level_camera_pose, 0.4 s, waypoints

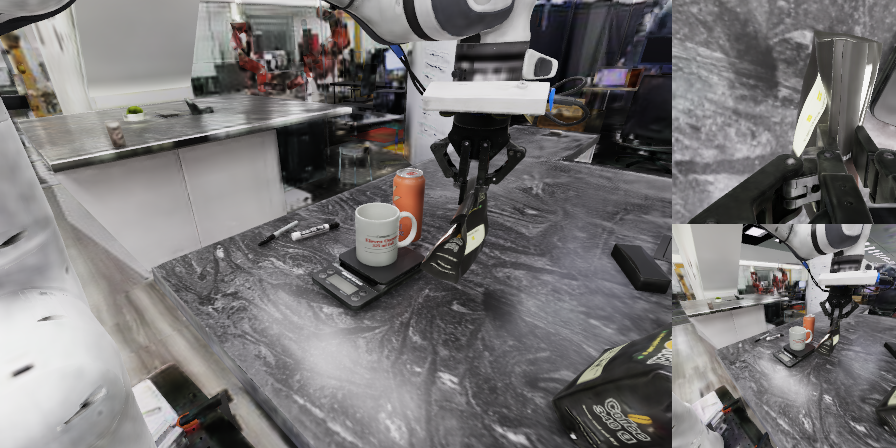R 201 220 512, -1 100 1, -88 -1 48, 16. Camera 397, -2 45 89, 100 4 0
R550555378499600501412499548016

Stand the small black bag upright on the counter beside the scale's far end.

R561566388500600499408500540000
